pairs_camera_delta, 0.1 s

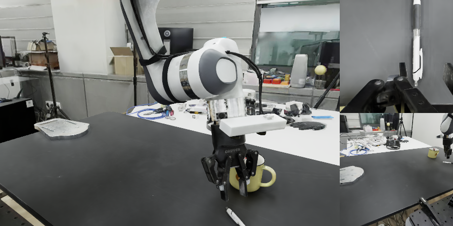R 147 184 543, 10 99 0, -94 10 -33, 46. Camera 399, 0 -96 -29

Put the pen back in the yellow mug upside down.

position x=+2 y=+17 z=+3 rotation rx=+0.0 ry=+0.2 rz=-0.1
